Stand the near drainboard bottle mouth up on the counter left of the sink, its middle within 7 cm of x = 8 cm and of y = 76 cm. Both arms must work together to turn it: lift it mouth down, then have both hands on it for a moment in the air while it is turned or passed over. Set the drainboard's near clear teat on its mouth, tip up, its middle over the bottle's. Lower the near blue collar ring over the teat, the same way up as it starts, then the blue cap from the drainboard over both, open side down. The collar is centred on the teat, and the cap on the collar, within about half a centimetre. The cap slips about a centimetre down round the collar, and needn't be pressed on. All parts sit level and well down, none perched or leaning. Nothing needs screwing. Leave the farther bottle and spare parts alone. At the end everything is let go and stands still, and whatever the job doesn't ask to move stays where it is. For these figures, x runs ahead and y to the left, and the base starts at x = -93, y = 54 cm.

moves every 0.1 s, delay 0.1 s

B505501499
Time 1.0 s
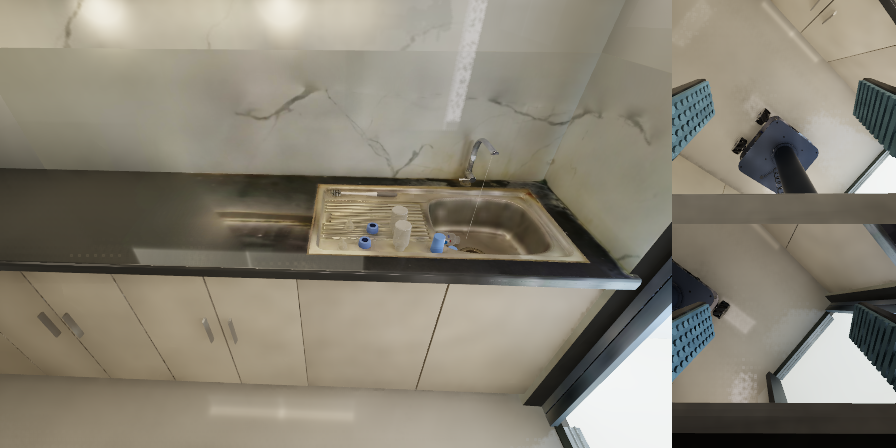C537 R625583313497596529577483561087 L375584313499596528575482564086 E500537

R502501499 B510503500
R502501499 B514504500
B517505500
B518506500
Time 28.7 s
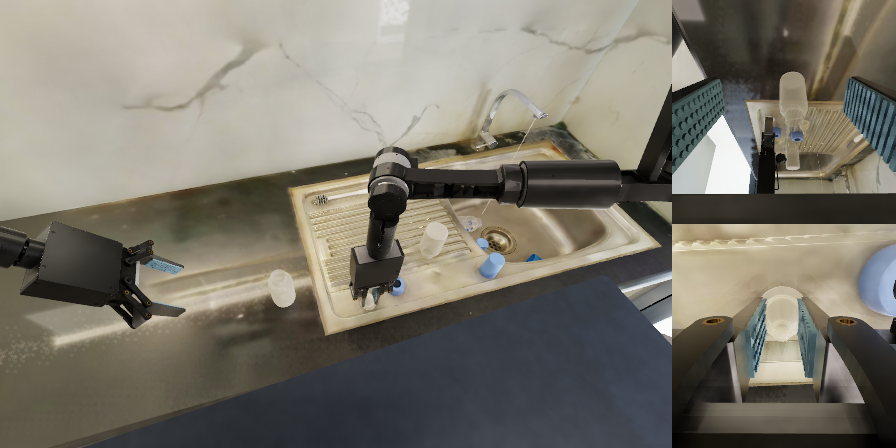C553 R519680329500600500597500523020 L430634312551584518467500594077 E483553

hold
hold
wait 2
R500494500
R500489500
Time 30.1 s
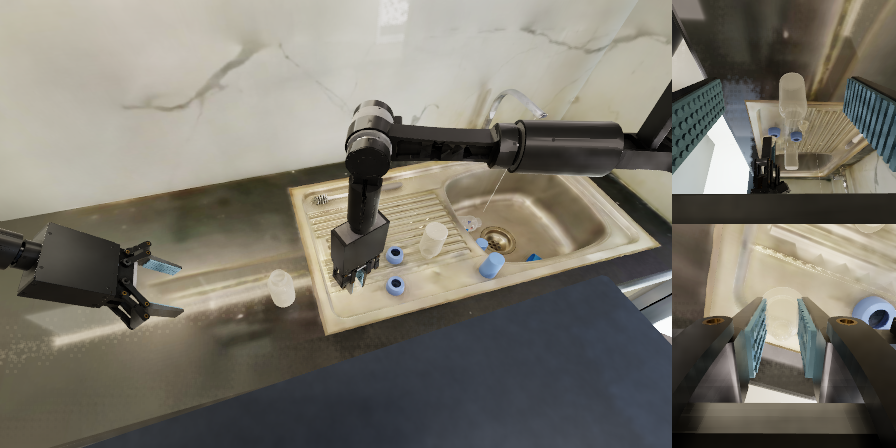C553 R507657328499600500577500564020 L431634312551584518467500595077 E483553

R475475499500476500500
R474474499500475500500
R474476499500476500500
R473478499500477500500
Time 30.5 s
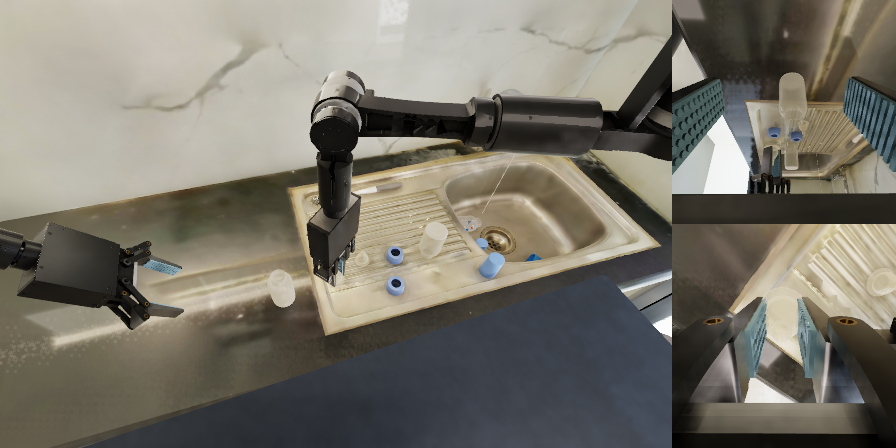C553 R496646328500600500547500588020 L431634312551584518467500595077 E483553

R471486499500483500500
R467493498500488500500
R469500497500493500500
R471505497
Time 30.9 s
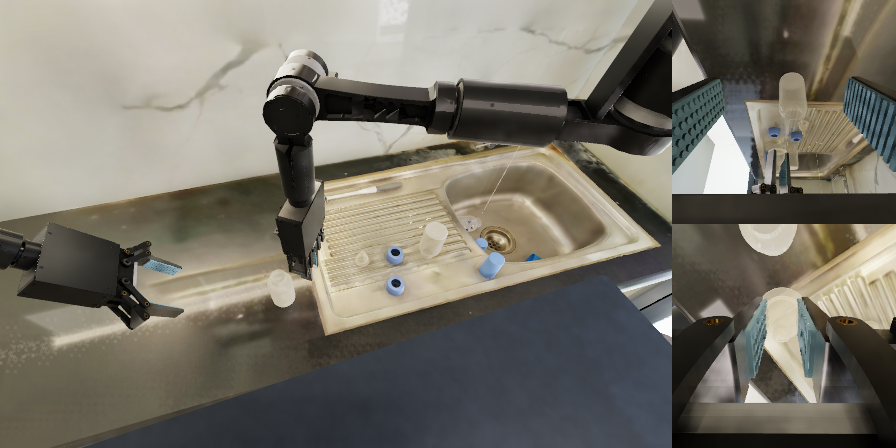C553 R485643328500600500530500595020 L431634312551584518467500595077 E483553

R479505498
R486504498
R493502498
hold
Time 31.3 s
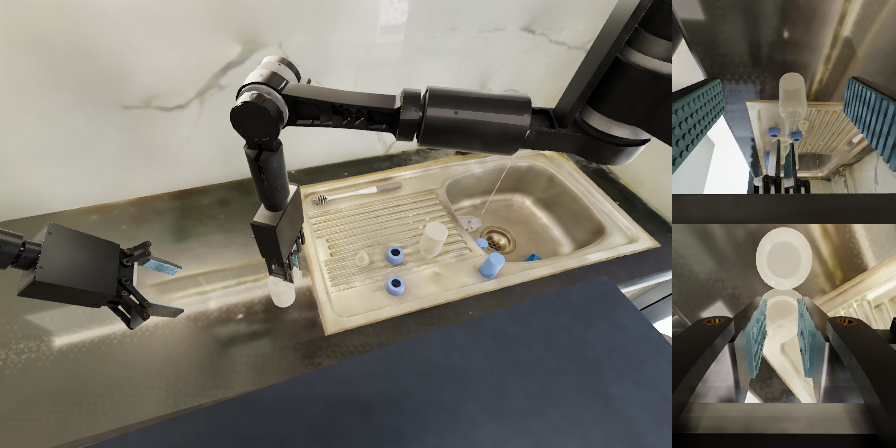C553 R477644327500600500529500596020 L431634312551584518467500595077 E483553

hold
hold
R497501502500500500508
R494502503
R487504505
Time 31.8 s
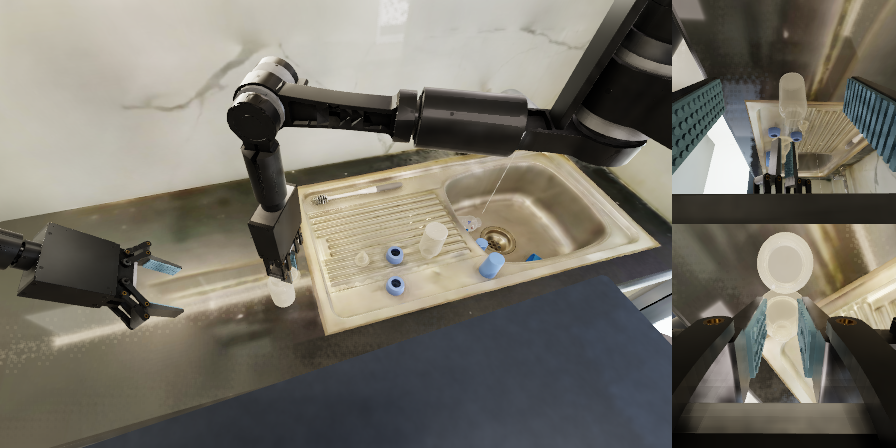C553 R476645327500600500529500596020 L431634312551584518467500595077 E483553

R481505506
R484507504
R488508503
R494508501
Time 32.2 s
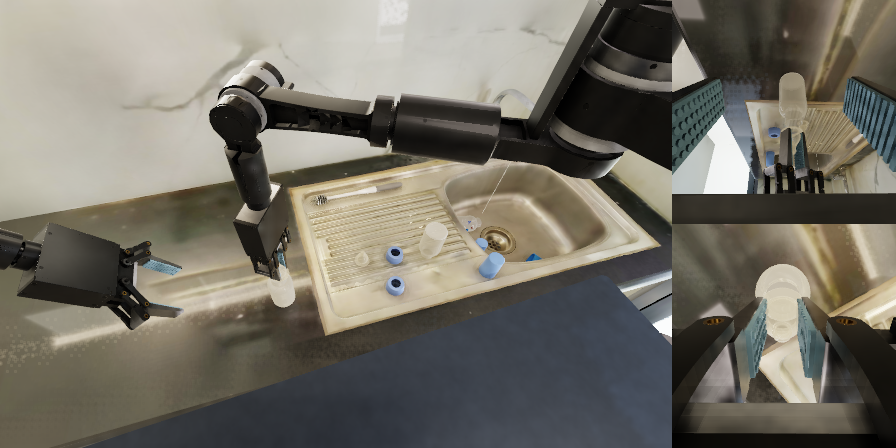C553 R469647330500600500529500596020 L431634312551584518467500595077 E483553

R498507499
R500504499
R500502500
hold
